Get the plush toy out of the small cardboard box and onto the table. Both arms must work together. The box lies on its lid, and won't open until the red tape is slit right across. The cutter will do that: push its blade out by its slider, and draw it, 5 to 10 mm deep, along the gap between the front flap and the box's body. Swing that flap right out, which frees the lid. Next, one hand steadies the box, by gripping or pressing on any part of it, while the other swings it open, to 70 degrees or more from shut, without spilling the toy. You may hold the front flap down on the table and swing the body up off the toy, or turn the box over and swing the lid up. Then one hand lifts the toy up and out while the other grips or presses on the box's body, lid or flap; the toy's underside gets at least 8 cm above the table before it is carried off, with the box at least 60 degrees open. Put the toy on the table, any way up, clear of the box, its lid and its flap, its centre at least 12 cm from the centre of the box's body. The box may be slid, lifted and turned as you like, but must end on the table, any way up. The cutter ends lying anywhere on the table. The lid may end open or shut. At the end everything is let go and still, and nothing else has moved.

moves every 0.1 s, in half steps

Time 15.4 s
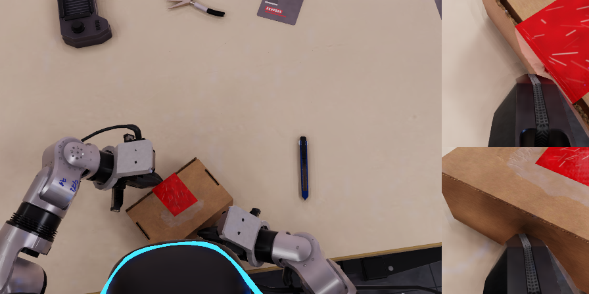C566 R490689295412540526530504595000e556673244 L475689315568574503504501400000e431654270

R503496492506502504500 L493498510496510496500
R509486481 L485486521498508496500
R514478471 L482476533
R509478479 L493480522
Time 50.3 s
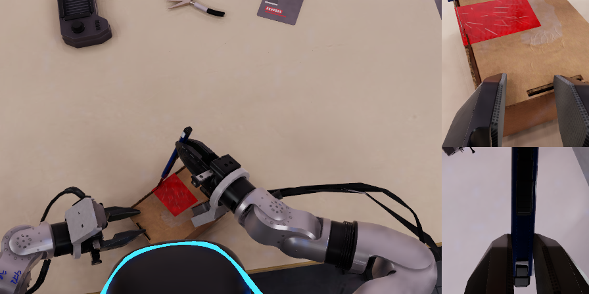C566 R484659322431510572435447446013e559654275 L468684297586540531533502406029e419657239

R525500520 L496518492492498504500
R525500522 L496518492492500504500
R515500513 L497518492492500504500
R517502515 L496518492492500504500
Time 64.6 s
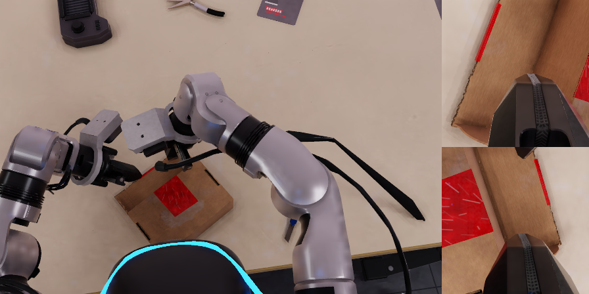C566 R478678323466593485464502593000e524632294 L466687317560579506574447460000e433643277

R494526502 L502562502
R494528500 L496556504
R496530502 L494544500
R498532504 L492538497
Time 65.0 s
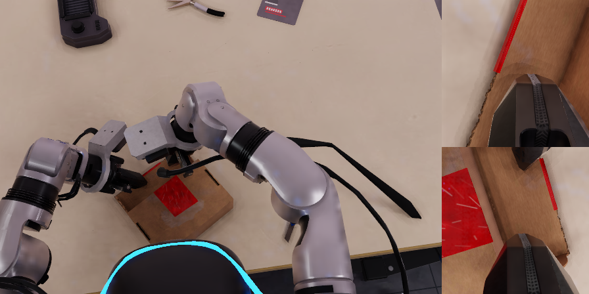C566 R478684322465592484463502593000e524635294 L467696317560580507575447460000e434647276

R498532504 L490534493
R500530502 L491532491
R504524498 L491526491
R507518492 L491524489
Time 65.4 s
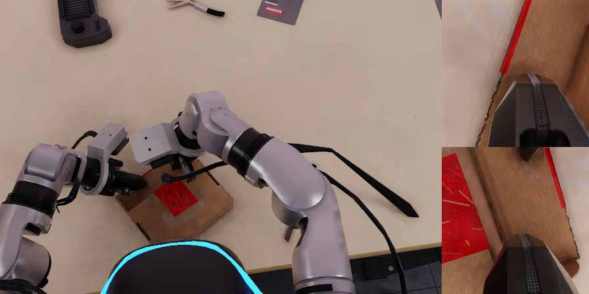C566 R479689322464592485464501593000e525638294 L467697317563577508573445459000e434649275

R511502485 L491524489496500506500
R515490479500498500500 L491524489496498506500
R518474473496498502500 L489524489494498506500
R518460469494500506500 L487524489495498508500
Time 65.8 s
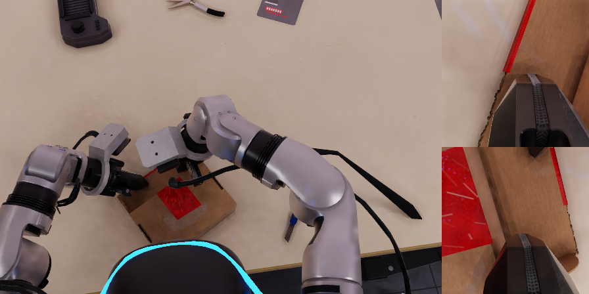C566 R481687321464592487463498593000e530637294 L467697317564577508572445458000e434649275

R520454465492498506500 L485524489493498508500
R518452463494498506500 L485524489495498508500
R519454459495496508500 L485524489495498508500
R519454459497496508500 L485524489495498508500
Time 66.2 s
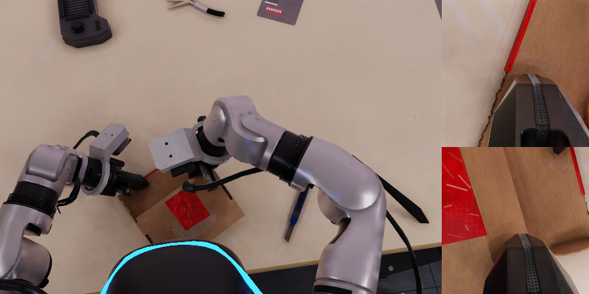C566 R487679315460590484465501594000e540634293 L467697317564576508572445457000e434649275

R519458455497496510500 L485524489495496508500
R519462455497496510500 L485524489495496508500
R523468452499496512500 L485524489495496508500
R523474452499496510500 L485524489495496510500
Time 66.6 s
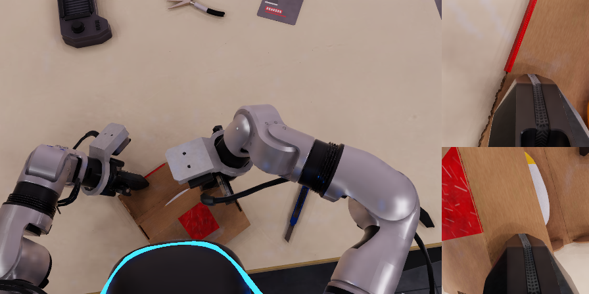C566 R493674307456588482465502594000e549631289 L467697317564576508572444458000e434649275

R525480450499496510500 L485524489495498510500
R525484450499496510500 L485524489495498508500
R527492450499496512500 L485524489495498508500
R527498452499496512500 L485524489495498508500
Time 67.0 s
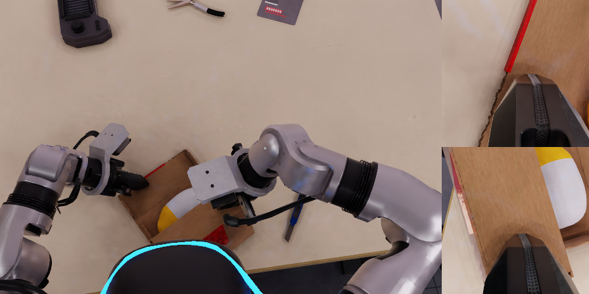C566 R499673299452585479465503594000e558631283 L467697317564576508572445457000e434649275

R523504456501496512500 L485524489495496508500
R520510463501496510500 L485524489495496508500
R512514475503496508500 L485524489495496508500
R507518486502496506500 L485524489495498508500
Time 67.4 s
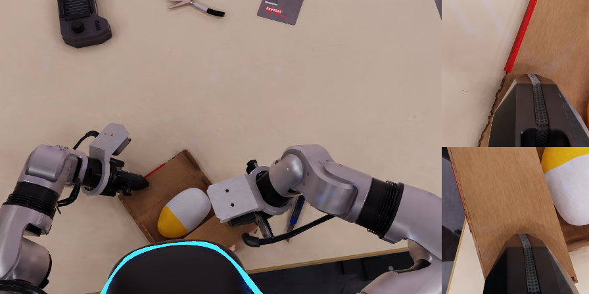C566 R503674294447583480465500594000e564631277 L467697317564576508572445458000e434649275

R503516488 L485524489495498508500
R503514488 L485524489493498508500
R503514488496498496500 L485524489495498510500
R503514488496498496500 L485524489495498510500
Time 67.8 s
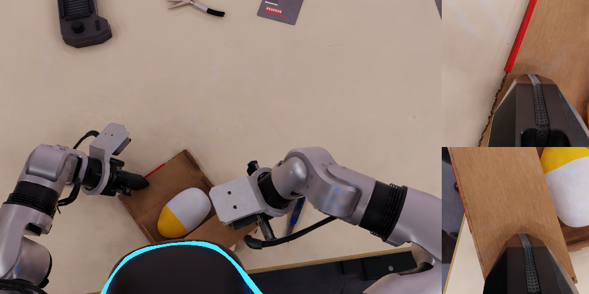C566 R503674294446582481464498593000e564631276 L467697317564576508571445457000e434649276

R503514488496498496500 L485524489495496508500
R503514488496498496500 L485524489495496508500
R503514488494498496500 L485524489495496508500
R503514488494498496500 L485524489495496508500
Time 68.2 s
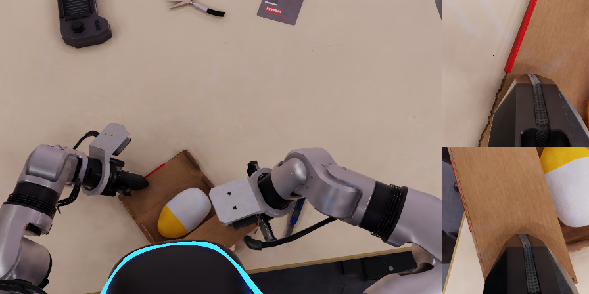C566 R503674294446582482464497593000e564631276 L467697317564576508572445458000e434649275

R503514488494498496500 L485524489495498508500
R503514488494498496500 L485524489495498508500
R503514488494498496500 L483524489495498508500
R503514490494498496500 L485524489495498508500
R503514488494498496500 L485524489495496510500
R503514488494498496500 L487498491495496510500
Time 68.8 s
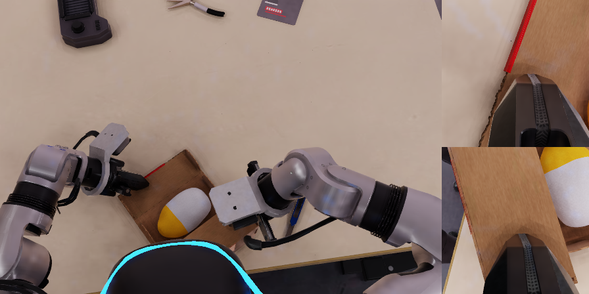C566 R503674294446582482464497593000e564631276 L467697317564577508572445457000e434648276

R503514488494498496500 L490472495495496510500
R503514488494498496500 L494450496494498506500
R503514488494498496500 L508434499500502496500
R503514490494498496500 L514440497508510494516
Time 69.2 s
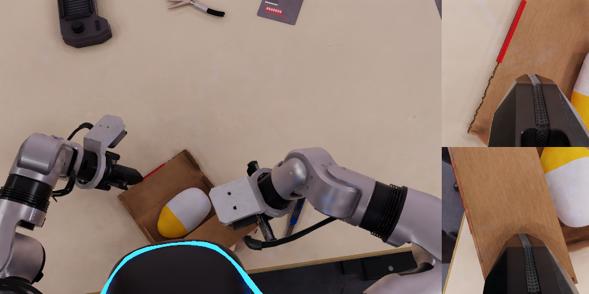C566 R503674294446582482464497593000e564631276 L466690318559580508575448458001e433645276

R503514488494498496500 L518448493513516489516
R503514490494498496500 L531450484523526490540
R503514488494498496500 L543446477532534492534
R503514488494498496500 L556450466536540498540
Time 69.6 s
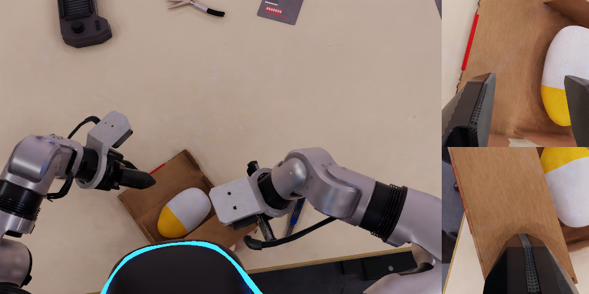C566 R503674294446582482464497593000e564631276 L471682315563577509565453441048e429643274

R503514490494498496500 L562454460538540500539
R503514490494498496500 L561462456534538502527
R503514490494498496500 L553468455532534502510e489496491
R503514488494498496500 L532480470520522501500e492494495
